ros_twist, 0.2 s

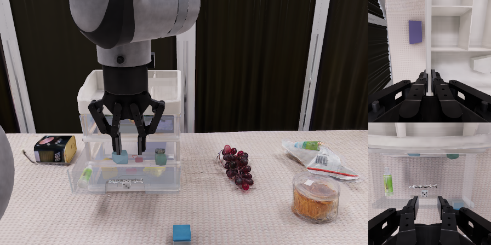R 386 102 159, 0 2 -100, -2 -100 -2, 32. L 624 162 235, -1 0 -100, -100 2 1, 5. Camera -180 22 445, 92 -4 -40, -4 -100 0

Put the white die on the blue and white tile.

right_twist: {linear: {x: 0.013, y: 0.031, z: -0.049}, angular: {x: 0.00, y: -0.01, z: 0.00}}
right_gripper: {position: 0.032}
left_twist: {linear: {x: 0.000, y: 0.000, z: 0.000}, angular: {x: 0.00, y: 0.00, z: 0.00}}
left_gripper: {position: 0.000}
